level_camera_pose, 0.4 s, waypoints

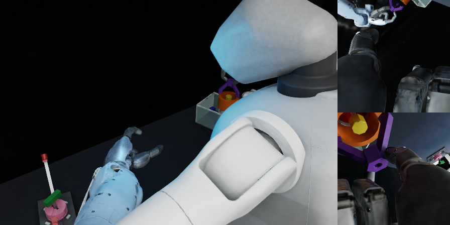R 250 580 1114, -25 94 -25, 60 -5 -80, 26, tips -53 -76 197, -50 -109 198, -27 -76 98, -7 -80 92, 11 -87 83. L -59 565 696, 62 40 68, -72 -4 69, 75, tips -59 54 199, -60 143 200, -22 76 100, -3 78 94, 16 85 83. Camera 797, 0 55 84, 100 0 0
R563645529475594475560495420026t500500500i500500500m500500500r500500500l500500500 L485641424562540568428496569075t500500500i500500500m500500500r500500500l500500500

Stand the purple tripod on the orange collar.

R562646529475594475560495420010t499501500 L485641424562540567428496569078t500501500i501499500
